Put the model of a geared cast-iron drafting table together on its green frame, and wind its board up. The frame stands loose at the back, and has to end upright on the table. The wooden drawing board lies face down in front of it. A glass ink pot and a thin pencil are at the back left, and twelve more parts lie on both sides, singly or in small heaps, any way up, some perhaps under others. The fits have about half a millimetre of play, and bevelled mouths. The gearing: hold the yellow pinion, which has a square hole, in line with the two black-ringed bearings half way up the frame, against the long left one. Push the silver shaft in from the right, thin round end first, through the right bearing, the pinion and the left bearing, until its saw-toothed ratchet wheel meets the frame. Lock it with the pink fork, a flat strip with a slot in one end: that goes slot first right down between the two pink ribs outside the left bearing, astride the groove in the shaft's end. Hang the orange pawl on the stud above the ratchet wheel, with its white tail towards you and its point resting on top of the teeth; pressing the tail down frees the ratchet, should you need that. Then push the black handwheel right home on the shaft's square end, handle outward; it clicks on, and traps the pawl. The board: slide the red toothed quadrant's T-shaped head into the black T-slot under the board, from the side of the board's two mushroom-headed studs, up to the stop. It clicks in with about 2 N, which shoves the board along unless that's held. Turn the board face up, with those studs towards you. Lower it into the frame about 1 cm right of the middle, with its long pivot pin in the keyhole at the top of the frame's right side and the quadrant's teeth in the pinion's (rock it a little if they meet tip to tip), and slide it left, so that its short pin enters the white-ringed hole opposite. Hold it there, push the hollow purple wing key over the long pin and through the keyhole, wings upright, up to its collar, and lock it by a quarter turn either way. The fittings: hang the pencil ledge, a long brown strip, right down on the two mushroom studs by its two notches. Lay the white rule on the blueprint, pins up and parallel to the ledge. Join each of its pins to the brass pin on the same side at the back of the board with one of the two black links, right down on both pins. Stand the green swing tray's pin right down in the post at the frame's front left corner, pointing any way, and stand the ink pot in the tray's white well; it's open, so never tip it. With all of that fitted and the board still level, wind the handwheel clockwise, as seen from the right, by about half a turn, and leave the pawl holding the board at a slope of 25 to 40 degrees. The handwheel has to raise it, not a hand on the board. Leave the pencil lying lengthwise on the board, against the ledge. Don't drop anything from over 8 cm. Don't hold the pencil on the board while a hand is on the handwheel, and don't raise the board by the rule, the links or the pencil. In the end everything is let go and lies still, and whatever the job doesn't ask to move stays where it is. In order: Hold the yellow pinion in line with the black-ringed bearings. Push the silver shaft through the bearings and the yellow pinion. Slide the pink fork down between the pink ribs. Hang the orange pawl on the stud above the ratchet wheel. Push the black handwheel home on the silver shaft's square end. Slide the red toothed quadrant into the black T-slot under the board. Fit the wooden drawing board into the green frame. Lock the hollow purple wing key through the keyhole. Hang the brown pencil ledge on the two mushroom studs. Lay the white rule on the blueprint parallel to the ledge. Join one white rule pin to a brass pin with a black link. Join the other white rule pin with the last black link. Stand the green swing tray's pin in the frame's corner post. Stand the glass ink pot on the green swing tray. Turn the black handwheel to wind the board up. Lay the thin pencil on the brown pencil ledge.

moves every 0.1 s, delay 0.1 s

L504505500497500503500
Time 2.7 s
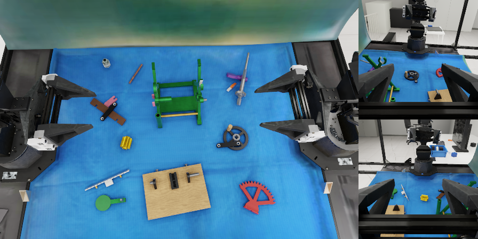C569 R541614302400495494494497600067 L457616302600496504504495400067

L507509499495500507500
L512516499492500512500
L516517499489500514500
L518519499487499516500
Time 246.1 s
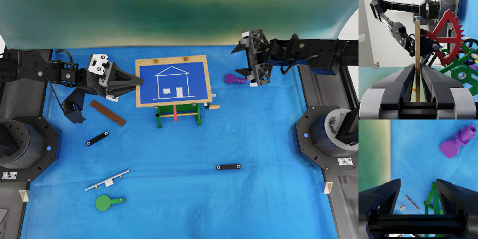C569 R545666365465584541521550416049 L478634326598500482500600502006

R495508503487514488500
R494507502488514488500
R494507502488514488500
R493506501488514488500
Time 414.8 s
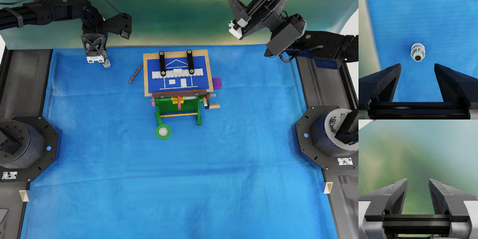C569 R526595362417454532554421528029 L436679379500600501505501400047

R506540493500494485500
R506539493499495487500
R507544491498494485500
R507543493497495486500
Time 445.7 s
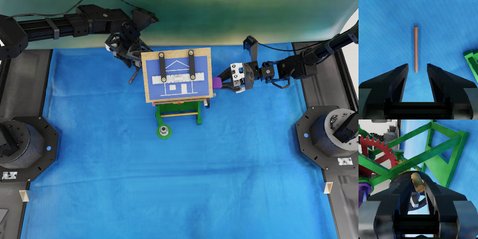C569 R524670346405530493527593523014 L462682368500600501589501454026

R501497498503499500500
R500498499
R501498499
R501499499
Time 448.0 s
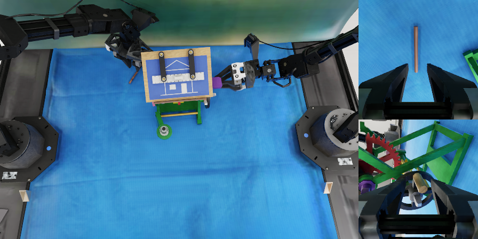C569 R525669346405529493527593526035 L462682368500600501589501454026

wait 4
R506498501 L500508502
R512495501 L499516502
R511495502 L499515502
R512492504 L497515500
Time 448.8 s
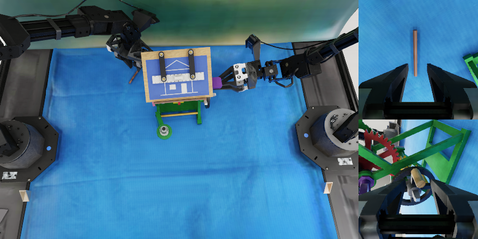C569 R527669345405530492527593525035 L463684369501600502589500454026

R513493503 L497514499
R514492503 L496515499
R512493503 L497513500
R508495502 L496510499
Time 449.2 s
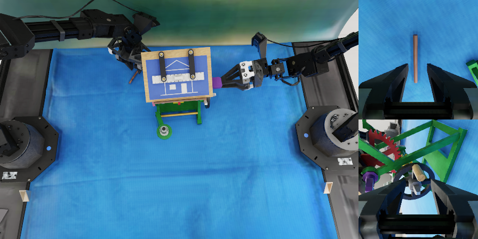C569 R531668346405530492527593525035 L463688370501600502589500454026

R508496502 L497509499
R508496502 L496511498
R509495502 L496512498
R509495502 L497513498
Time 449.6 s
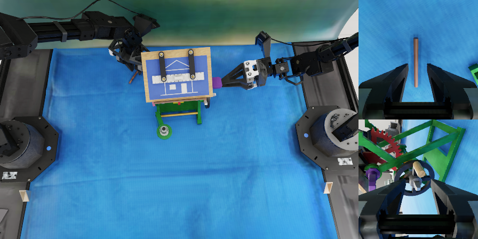C569 R534667346405530492527593525035 L463690370501600502589500454026

R507496502 L497510498
R504497502 L496507498
R502498502 L497505498
R501498502 L496504498
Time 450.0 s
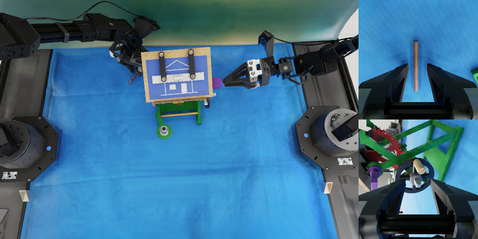C569 R535666346405530492527593525035 L463692370501600502589500454026

R501498502 L497503499
R501498502 L498501499
R501498502 L500501500
R501499502
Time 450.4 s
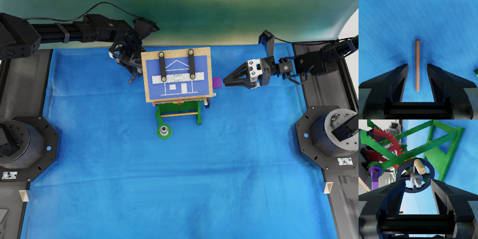C569 R535666346405529492527593525035 L462693369500600501589501454026

hold
hold
hold
L500500500499500500475
L500499500500500500475
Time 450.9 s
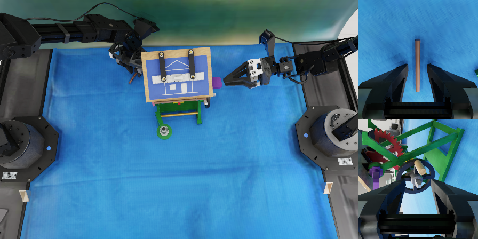C569 R535666346405529493527593525035 L462693369500600501589501454013

L500499500500500500488
hold
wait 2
L501491500
L501483500
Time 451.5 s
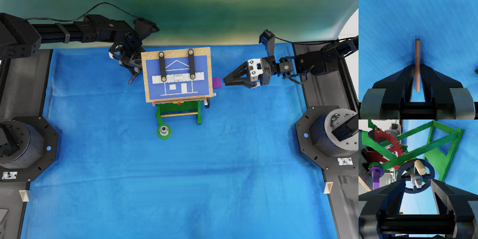C569 R535666346405529493527593525035 L462693369500600501589501453005

L502474501
L504465503
L504466503
L504469503
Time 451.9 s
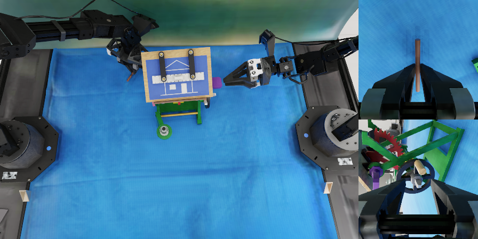C569 R535666346405529493527593525035 L461686368498600499588501453005

L503479503
L503486503
L503491503
L503491503
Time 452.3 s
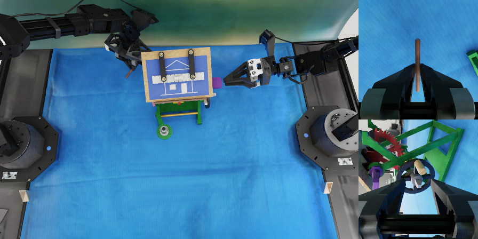C569 R535666346405529493527593525035 L461682369499600500588501453005

L503493503
L502496502
hold
hold
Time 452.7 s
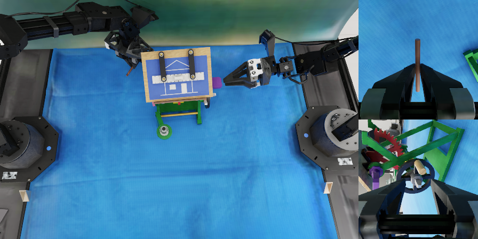C569 R535666346405529493527593525035 L462680369500600501588500453005

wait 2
L496489500501500499497
L492478500501499498497
L485463497500499496497
L478455493499499496497
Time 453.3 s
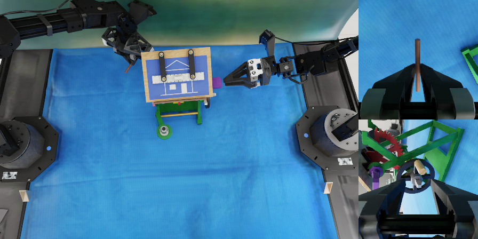C569 R535666346405529493527593525035 L460673370503600503589499454005

L478448490501502496497
L481447487502504497497
L501454485505511500497
L518461486507515503497
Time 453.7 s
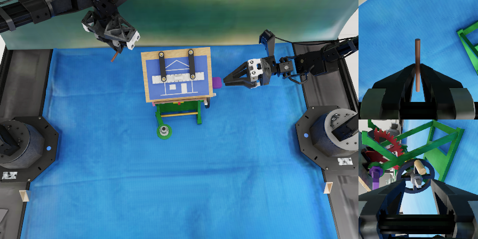C569 R535666346405529493527593525035 L454653367508599507587496452005

L534464484510519504497
L541463481512520504497
L541464480513519504497
L540465478513518505497
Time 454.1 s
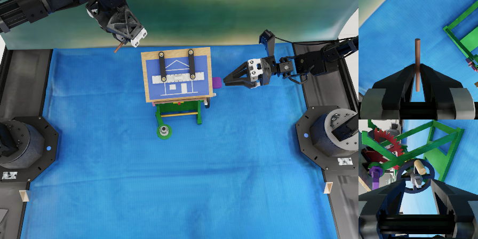C569 R535666346405529493527593525035 L466637363507598520575508435005

L539464475513517504497
L538463472513516504497
L535463469513515503497
L533462466514514502497
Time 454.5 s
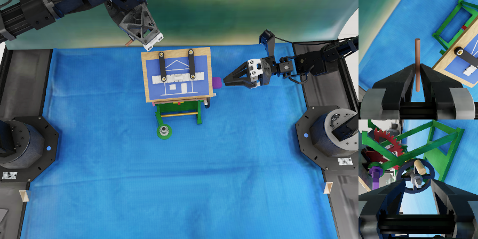C569 R535666346405529493527593525035 L479622354509594534562521425005

L530464463513513501497
L529465460513512501497
L527483460511512504497
L527500461510512507497
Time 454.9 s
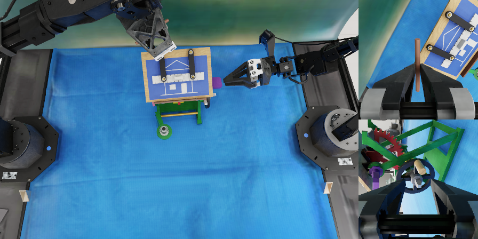C569 R535666346405529493527593525035 L488607342515587546551533421005

L522510468508511508497
L518524477506509509497
L516536484504508511497
L515546489504508513497
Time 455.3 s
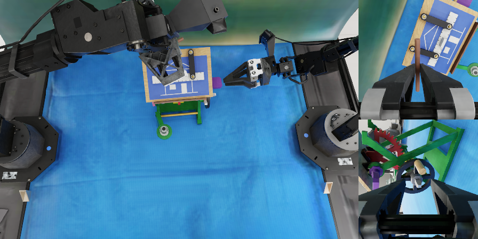C569 R535666346405529493527593525035 L494611333514585550540542418005

L512551489503508514497
L509552488502508513497
L508552488502508513497
L505550489502508513497
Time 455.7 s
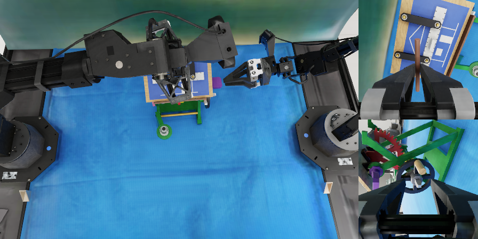C569 R535666346405529493527593525035 L497625331507586551528548417005

L503545490502507512497
L501538491501506511497
L501533493501505509497
L501528494501505508497
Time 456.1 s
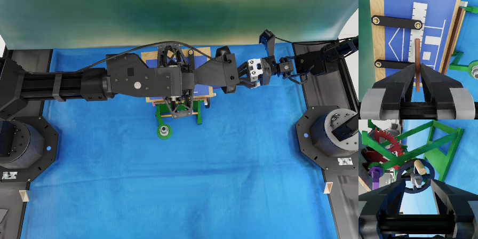C569 R535666346405529493527593525035 L498636329501586551518550415005

L501522494501504506497
L500520494501503505497
L499519495501503505497
L499520494501503506497
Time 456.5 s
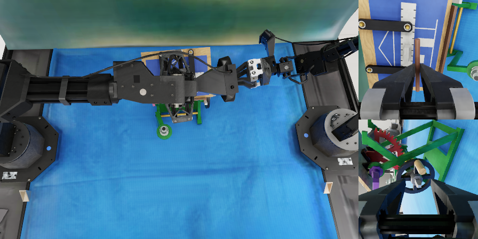C569 R535666346405529493527593525035 L498639328500586551514551415005

L500520495501503506497
L500519495501503505497
L499519495501503505497
L499517495501503505497
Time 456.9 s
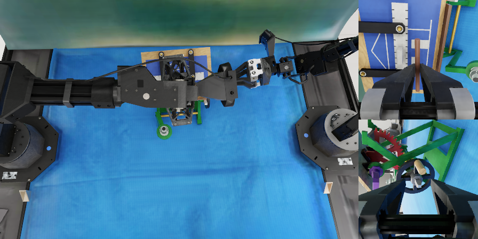C569 R535666346405529493527593525035 L498642328498586551512551415005

L499514496501502504497
L499511496501502504497
L499511496501502504497
L500510497501502503497
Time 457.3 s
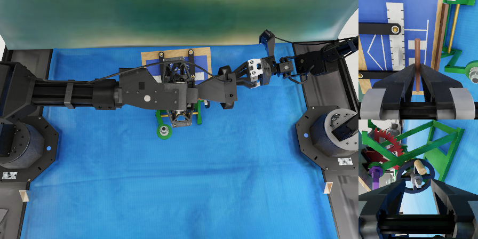C569 R535666346405529493527593525035 L498643327498586551511551415005

L500510496501501503497
L500508497501501503497
L499506498
hold
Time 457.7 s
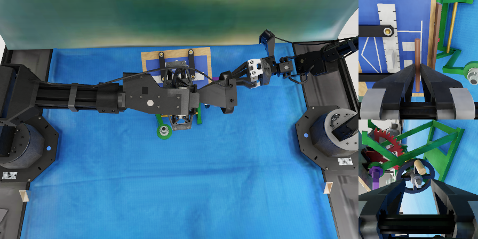C569 R535666346405529493527593525035 L498646327496585552508552415005

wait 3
L500502501
L500504502
L500504502500499501497
L500505502
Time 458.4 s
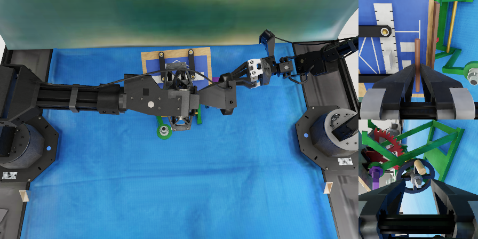C569 R535666346405529493527593525035 L498647327495585552507552415005

L500504503
L501504503
L501501502
L500499502
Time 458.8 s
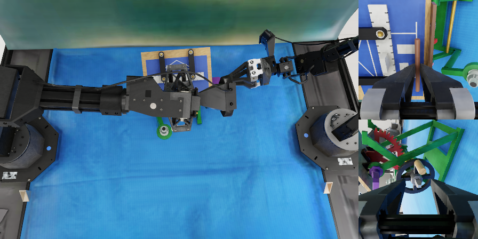C569 R535666346405529493527593525035 L498648327495585552507552415005

L500499502
L500498502
L500499502
L500498502
L499500503
L499501503
L499501504
L499501504
L500500504
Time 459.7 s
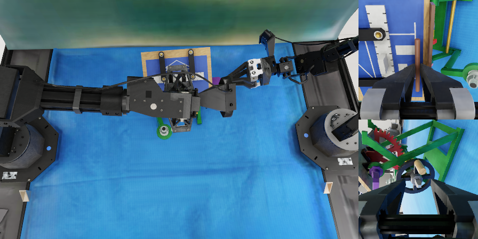C569 R535666346405529493527593525035 L498649327495585552506552415005

L499499504
L500499504
L500499504
L499499504
L500499503
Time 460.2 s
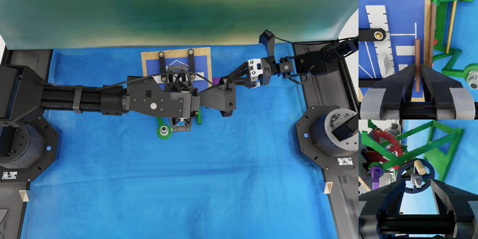C569 R535666346405529493527593525035 L498649327494585552507552415005

hold
hold
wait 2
L500499500500499500514
L500499499500500500510
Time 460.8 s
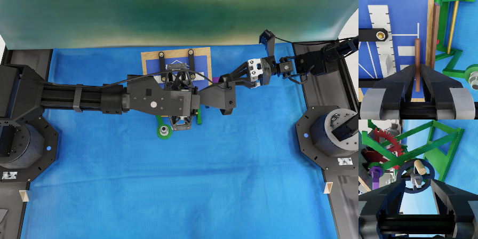C569 R535666346405529493527593525035 L498649328494585552508552415007

L500499500500500500506
hold
hold
hold
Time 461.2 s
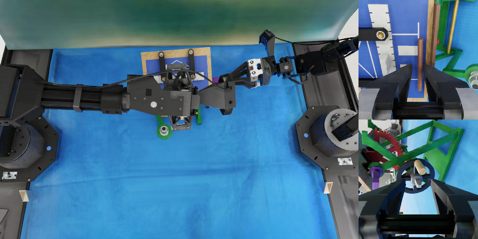C569 R535666346405529493527593525035 L498649328494585552508552415014

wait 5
L501492495
L502484491
L503471482
L503463474
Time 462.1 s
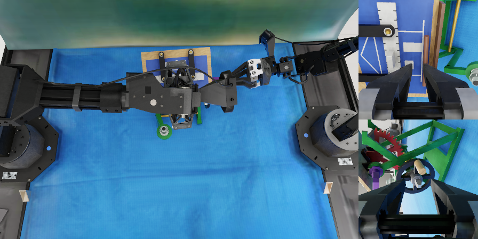C569 R535666346405529493527593525035 L498643327494585552510553415014

L491466469500502500505
L479473468500502501505
L473480475500501500511
L472487483500500500508
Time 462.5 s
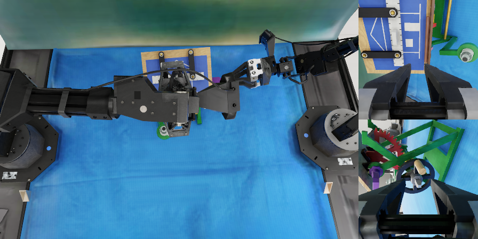C569 R535666346405529493527593525035 L494633318494585552508553415022

L476494488500500500505
L480497490
L484500491
L487500491
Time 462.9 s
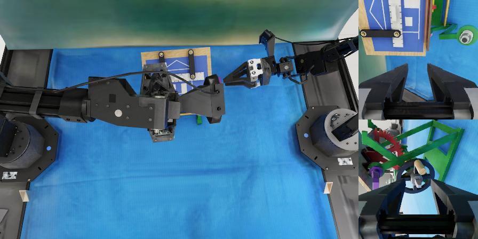C569 R535666346405529493527593525035 L487631315494585552509553416026

L489500492
L489500492
L490501493
L490501492
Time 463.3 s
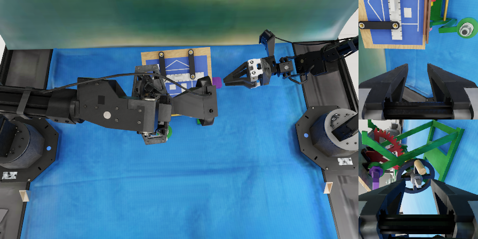C569 R535666346405529493527593525035 L484630314494585552509553416026

L491501492
L494502494
L496502494
L497503495
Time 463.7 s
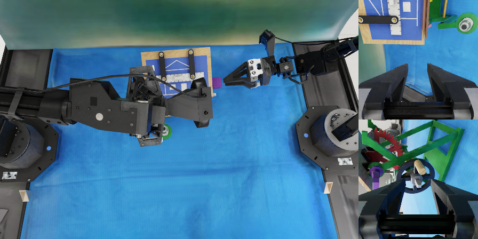C569 R535666346405529493527593525035 L482630313494585552509553416026

L498503495
L498503495
L498503495
L498503496
L499501498
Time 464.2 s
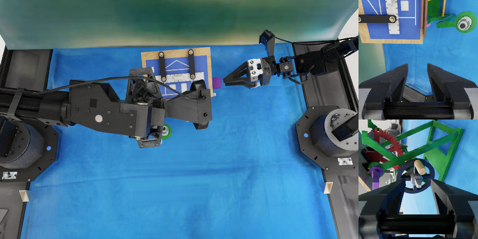C569 R535666346405529493527593525035 L482630312494585552509553415026

hold
hold
hold
hold
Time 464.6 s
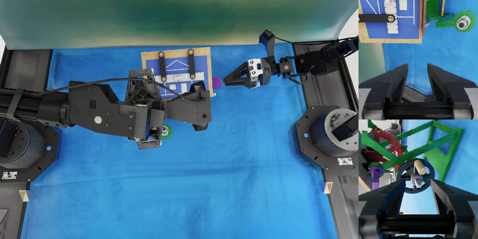C569 R535666346405529493527593525035 L482630312494585552508553415026

hold
hold
hold
hold
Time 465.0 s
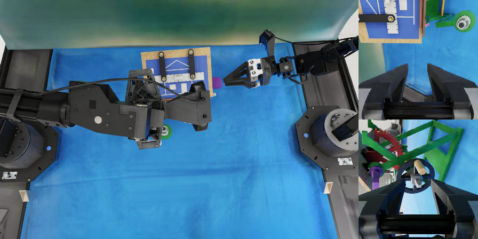C569 R535666346405529493527593525035 L482630312494585552508552415026

hold
hold
hold
hold
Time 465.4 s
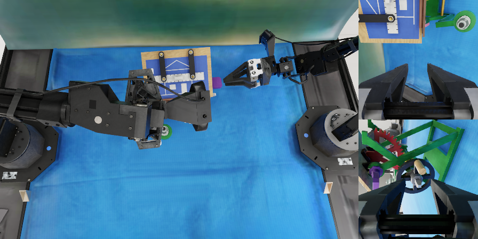C569 R535666346405529493527593525035 L482630312494585552508552415026

done
